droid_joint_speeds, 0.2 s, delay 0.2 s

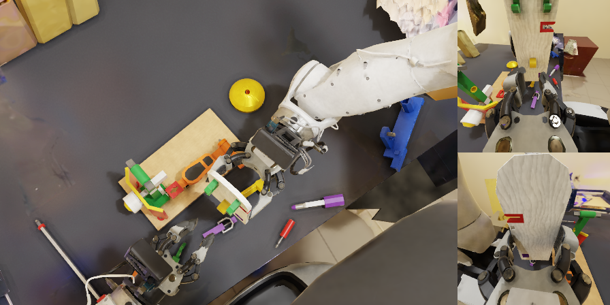R joints 11 -55 -56 -85 -44 -32 -66, 328 -36 192, -25 97 -2, 97 25 0, 87. L joints 12 -41 38 -101 38 -2 49, 313 30 158, 23 -97 0, -97 -23 0, 25. Camera 208 46 1001, 22 -15 -96, -56 -83 0

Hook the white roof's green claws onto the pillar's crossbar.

[0.00, 0.00, 0.00, 0.00, 0.00, 0.00, 0.00, 0.62, 0.02, -0.11, -0.05, 0.02, -0.07, 0.05, -0.06, 0.79]
